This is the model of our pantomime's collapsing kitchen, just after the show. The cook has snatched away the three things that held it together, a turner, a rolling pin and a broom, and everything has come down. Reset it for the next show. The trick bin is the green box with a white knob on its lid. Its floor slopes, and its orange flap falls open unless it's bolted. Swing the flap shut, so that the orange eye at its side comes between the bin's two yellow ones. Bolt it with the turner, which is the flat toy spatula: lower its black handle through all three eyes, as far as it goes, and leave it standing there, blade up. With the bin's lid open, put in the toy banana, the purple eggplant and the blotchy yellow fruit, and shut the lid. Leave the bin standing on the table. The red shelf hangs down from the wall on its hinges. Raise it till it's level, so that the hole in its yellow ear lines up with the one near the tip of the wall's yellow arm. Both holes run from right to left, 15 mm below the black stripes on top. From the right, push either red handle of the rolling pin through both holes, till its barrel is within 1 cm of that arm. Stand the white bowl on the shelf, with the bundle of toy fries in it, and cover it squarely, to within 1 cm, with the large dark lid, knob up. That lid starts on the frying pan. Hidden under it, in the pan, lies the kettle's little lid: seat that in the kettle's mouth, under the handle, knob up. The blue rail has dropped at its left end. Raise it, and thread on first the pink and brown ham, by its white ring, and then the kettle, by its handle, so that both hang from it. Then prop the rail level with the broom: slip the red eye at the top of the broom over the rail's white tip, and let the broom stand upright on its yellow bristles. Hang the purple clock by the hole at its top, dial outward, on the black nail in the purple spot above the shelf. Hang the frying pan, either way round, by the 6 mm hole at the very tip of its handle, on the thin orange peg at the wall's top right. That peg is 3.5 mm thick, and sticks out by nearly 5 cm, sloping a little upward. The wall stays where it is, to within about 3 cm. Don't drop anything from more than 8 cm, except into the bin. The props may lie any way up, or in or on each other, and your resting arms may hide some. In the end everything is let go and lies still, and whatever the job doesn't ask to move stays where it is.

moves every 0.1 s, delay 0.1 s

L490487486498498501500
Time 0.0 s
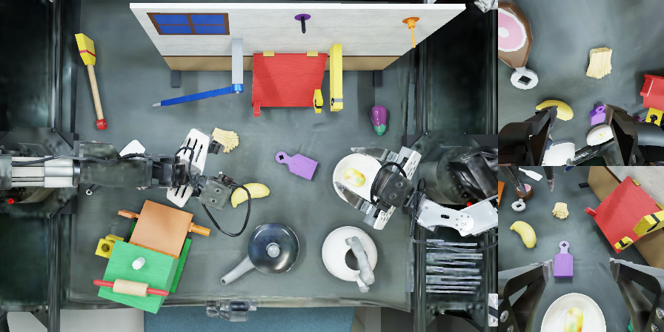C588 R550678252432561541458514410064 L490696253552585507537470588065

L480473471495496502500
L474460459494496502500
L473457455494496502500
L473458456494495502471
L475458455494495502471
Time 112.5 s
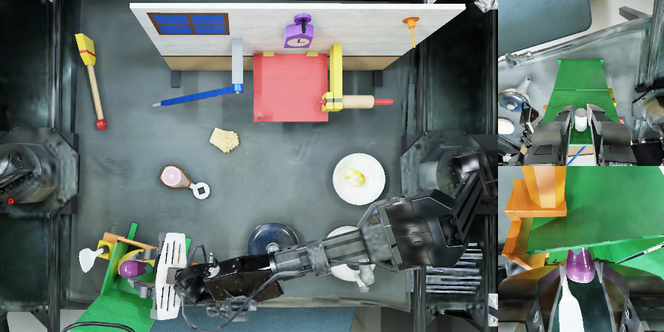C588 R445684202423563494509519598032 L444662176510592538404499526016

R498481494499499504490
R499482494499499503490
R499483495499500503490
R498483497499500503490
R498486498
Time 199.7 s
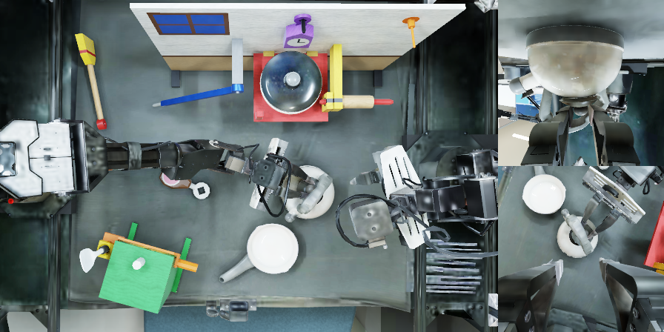C588 R552661239462592494532508406040 L540692240593518468532501595020

L505496491
L504495492
L503496494
L502496497
L501499498
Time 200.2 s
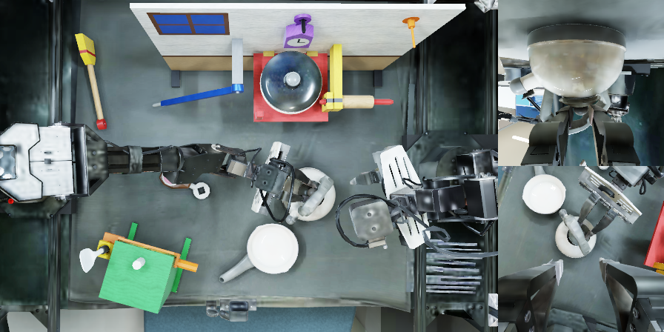C588 R552661239462592494532508406040 L541692238593520468532501595020

L501502499
L501502499
L501505499
L501508499
L500508499
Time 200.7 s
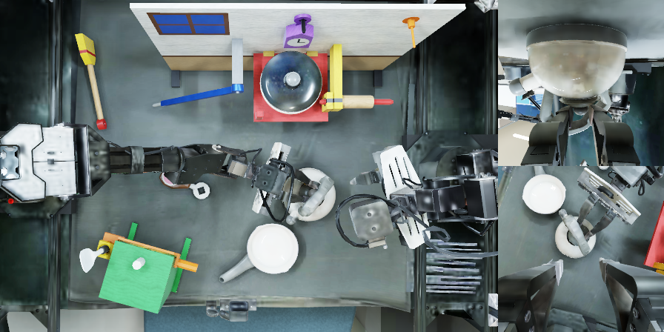C588 R552661239462592494532508406040 L542692237593518468533501595020

L499507500
L498507500
L498507500
L498507500
L498507500
L498507500
L498507501
L498507500
L498507500
L498507500
L498507500
L498507500
L498507500
L499504500
L499502500
L500498500500500500500
L500496500
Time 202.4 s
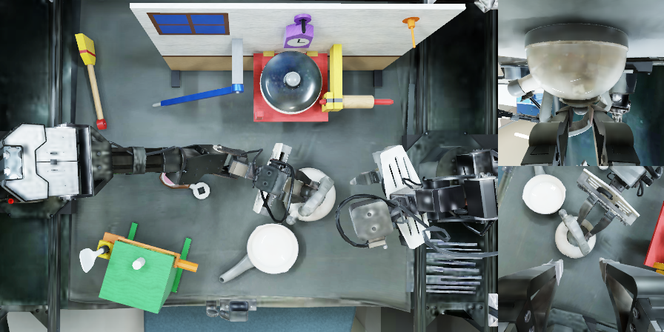C588 R552661239462592494532508406040 L542693237593517467533500594020

L501495500
L502493500
L503493499
L502492499
L502495500
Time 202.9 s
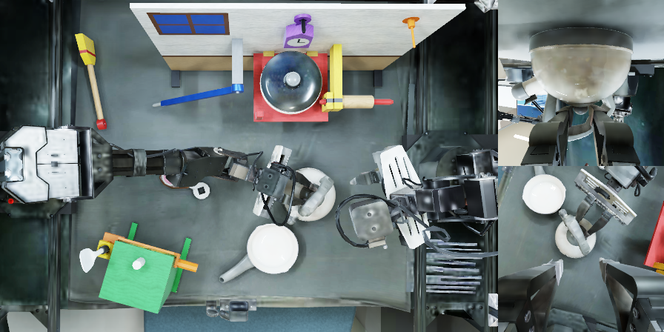C588 R552661239462592494532508406040 L542694236593519468533500594020

L502499500
L502499500
L501502501
L501505501
L501505501
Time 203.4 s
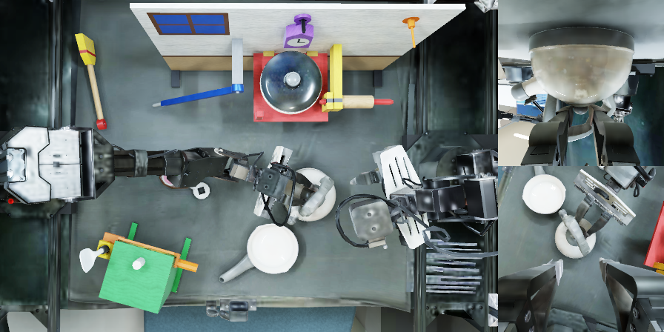C588 R552661239462592494532508406040 L543693236593517468533500594020

L500504501
L499504501
L499505502
L499505502
L499504502
L499504502
L499504501
L499504502
L499504502
L499504502
L499504502
L499504502
L499504502
L499504501
L499504502
L499504502
L499504502500500501514
L499504502500500501508
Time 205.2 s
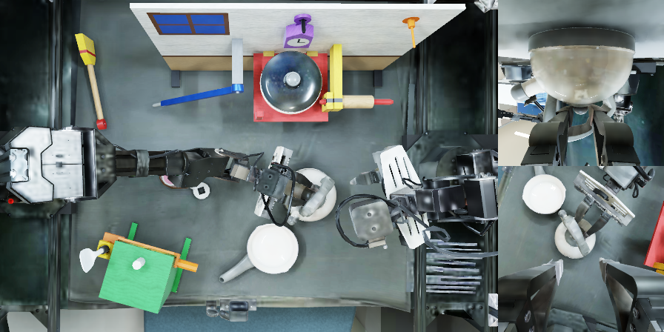C588 R552661239462592494532508406040 L543693235593516467533500594022

L499504504
L499503504
L500502503
L500502503
R490507492501499496500 L497501504
R479513484502497493500 L494501505
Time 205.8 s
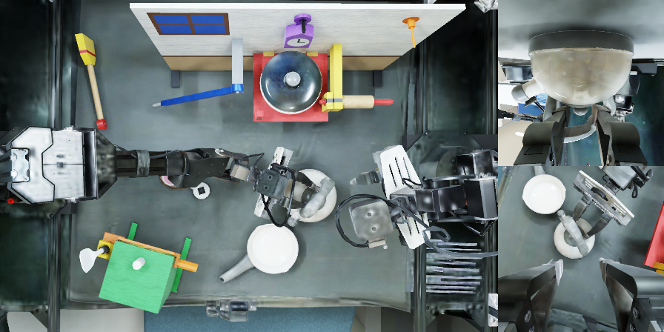C588 R552662239463593495532508406040 L543694235593516467533500594028

R471517477502496490500 L491501506
R478511482501496494500 L492500506
R478512483501496494500 L491499507
R475514480502496494500 L490498507
R471517476502496492500 L489498508
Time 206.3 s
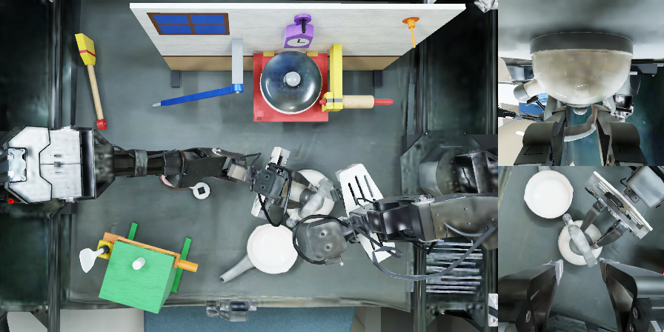C588 R542669231476597496538505408040 L540694236593517467534501594028

R479511481502496495500 L492496507
R480511482502497495506 L492495506
R477513479502497494506 L492494506
R473516476502496493500 L491493506
R481511481502496495500 L493492506
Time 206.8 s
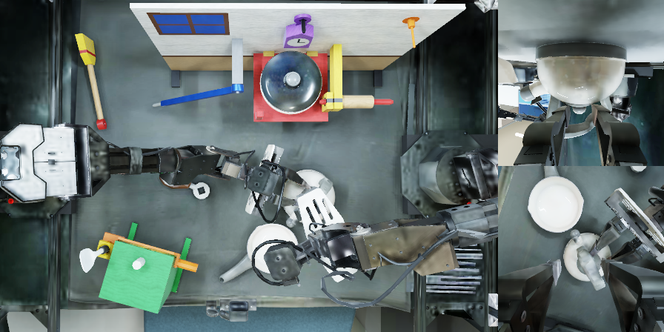C588 R531677222487599498543504410046 L537696236592518467534501594028

R481511481502497495500 L493490506
R478514479502497494500 L493488507
R474516475502496494500 L492487507
R482511481502497496500 L495485506500499497500
R482510481502497496500 L496483507500499496500
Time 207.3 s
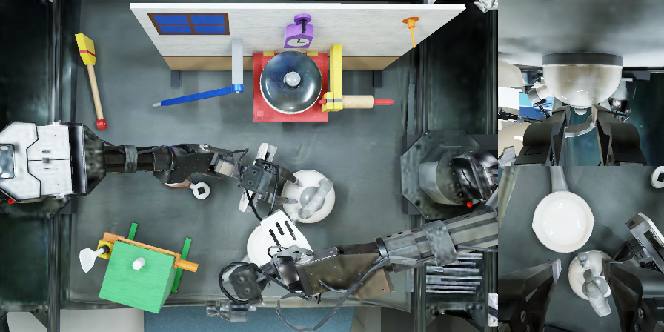C588 R522685214497600501547503412046 L534697237592520467534502594028

R479512479502496496500 L495481507500499496500
R476516475502496495500 L494480509500499496500
R482510481502497497500 L497478510500499496500
R483509481502497497500 L498477510500498495500
R479511478501496497500 L496477511499498495500
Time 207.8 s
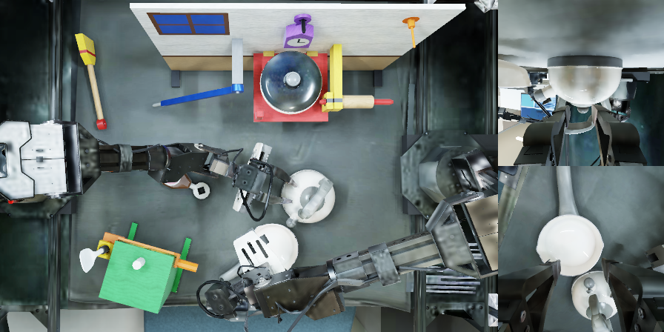C588 R514693206505600505551502414046 L531697237592521466534501594028

R478514476502496496500 L495478510499498495500
R483509481501496497500 L497478510499498496500
R486506483501497498500 L500479510500498496500
R487504484500497499500 L501480508500499496500
R488502485 L502482507500499496500
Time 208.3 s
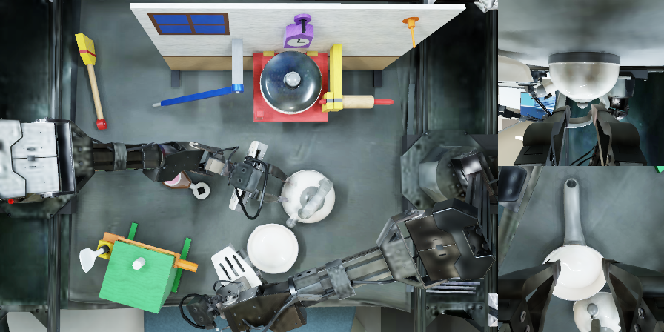C588 R506702199511599508554501416046 L529696238592521466534501594028

R491500487500497500500 L502482508499498496500
R492498489 L502482508499498496500
R494496490500498500500 L502485506499499497500
R495495491 L501492504
R495495492 L500496502
